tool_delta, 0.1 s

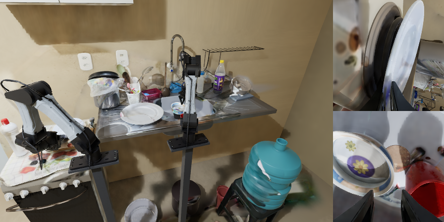R 132 600 1132, -13 99 8, 68 15 -72, 36. L -608 635 795, 11 38 92, 1 -93 38, 10. Camera 608, 0 50 86, 100 0 0

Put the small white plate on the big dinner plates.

R500500500500500500499 L504507498485501504495
